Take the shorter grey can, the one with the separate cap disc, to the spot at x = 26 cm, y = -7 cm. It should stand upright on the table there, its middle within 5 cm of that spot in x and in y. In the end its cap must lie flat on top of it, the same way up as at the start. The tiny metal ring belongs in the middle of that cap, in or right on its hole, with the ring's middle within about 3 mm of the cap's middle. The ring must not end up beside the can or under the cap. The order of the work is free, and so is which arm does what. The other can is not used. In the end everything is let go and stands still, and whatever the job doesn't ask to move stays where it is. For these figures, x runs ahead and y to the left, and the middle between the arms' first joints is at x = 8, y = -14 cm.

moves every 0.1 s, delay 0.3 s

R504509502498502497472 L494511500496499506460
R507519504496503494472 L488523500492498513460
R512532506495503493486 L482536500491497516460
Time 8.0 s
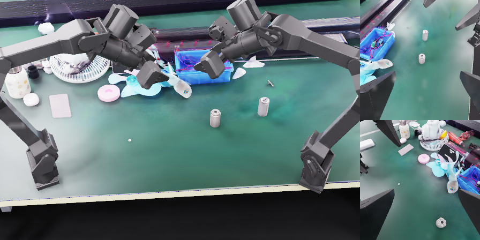C544 R516689498432561540552502586087 L488692491570564532543499410087

R515539507495503493508 L478545500491497516479
R517544508496504493500 L475552500491497516500
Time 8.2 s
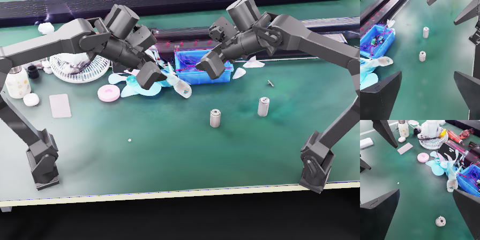C544 R517691498434563540553502585061 L486695491566569531544499410060

R517544508496504493500 L473553500490497516500
R517545509496504493500 L474552501490497516500
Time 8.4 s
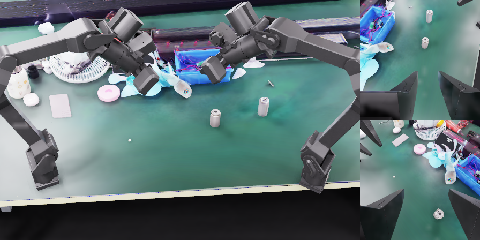C544 R519698500438568539556503583059 L482702491557577528546498411028

R516544509496503493500 L473553501491497516500
R515545509495503493500 L475553500491498516500
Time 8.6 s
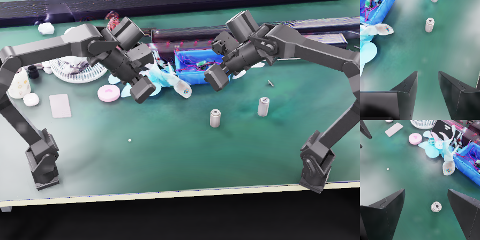C544 R523706501443572539558503581058 L477713491547585524549498413027

R513545509495503493500 L477553500491498516500
R509543508495503493500 L482551500490497516500
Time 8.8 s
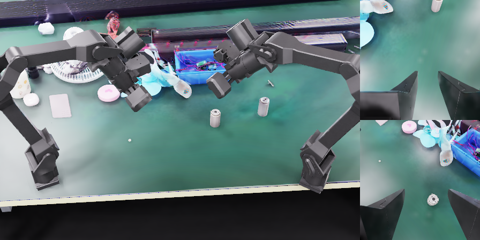C544 R527715503448576538561502579058 L471723492537591519551498414027

R506540508496504493500 L485549500490497516500
R501531507496504493500 L492537499491497516500
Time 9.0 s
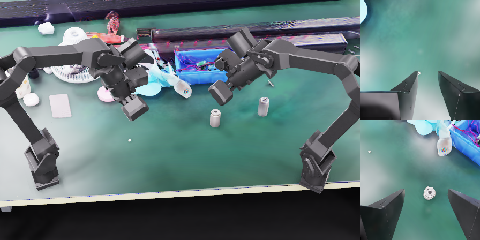C544 R530724505452580537563501578058 L466734491526596514552498415027

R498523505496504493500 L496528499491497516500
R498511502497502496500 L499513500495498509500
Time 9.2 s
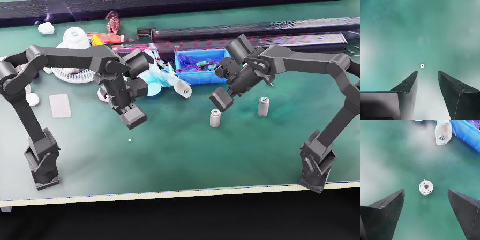C544 R531733506457583535564501577058 L462744491515599507554498416027

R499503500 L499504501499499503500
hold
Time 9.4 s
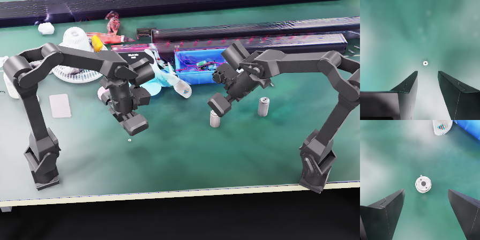C544 R532739508462586534566500575058 L461751491504600501556499417027

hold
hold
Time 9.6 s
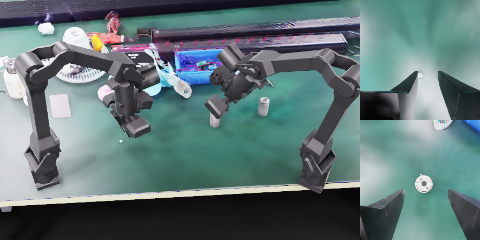C544 R531741508465588533568499574058 L460753491498600498557500418027

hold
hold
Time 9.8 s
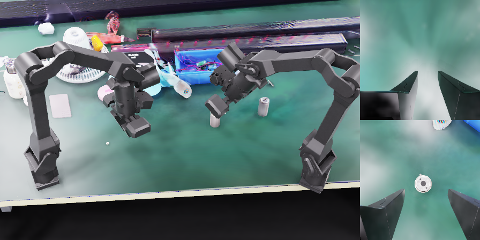C544 R531741508465588533568499573058 L460753491498600499557500418027

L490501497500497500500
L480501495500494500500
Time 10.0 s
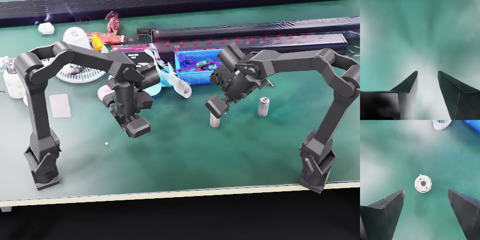C544 R531741508465588533568499573058 L460753491498600499557500418027

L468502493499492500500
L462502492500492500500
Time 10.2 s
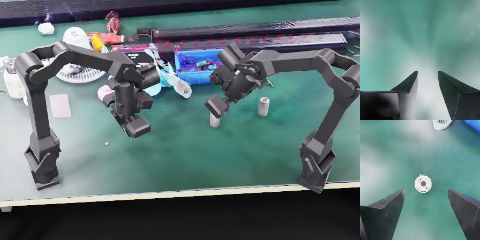C544 R531741508465588533568499574058 L460753491498600499557500418027

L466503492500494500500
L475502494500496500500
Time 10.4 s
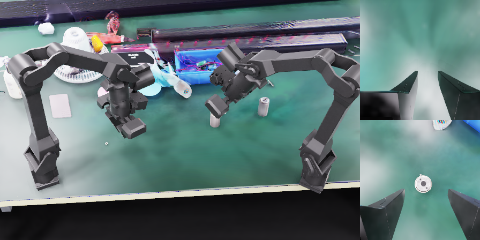C544 R531741508465588533568499574058 L455753490498600499561500421027

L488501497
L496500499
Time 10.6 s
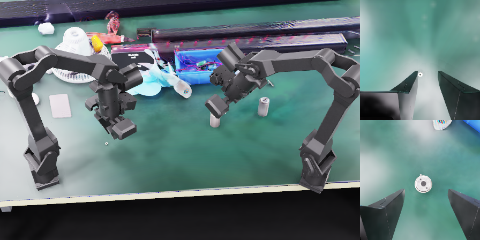C544 R531741508465588533568499574058 L447754488498600498566500425027

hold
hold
